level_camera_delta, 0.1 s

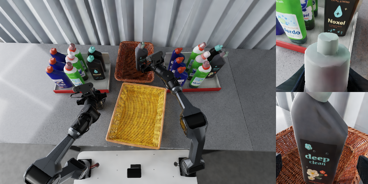R 56 767 588, -51 36 78, 84 -1 55, 99. L -239 750 357, -25 65 72, 95 1 32, 42. Camera 926, 1 90 44, 100 -1 0

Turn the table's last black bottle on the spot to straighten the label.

R500500500500500500501 L500484503505502500458
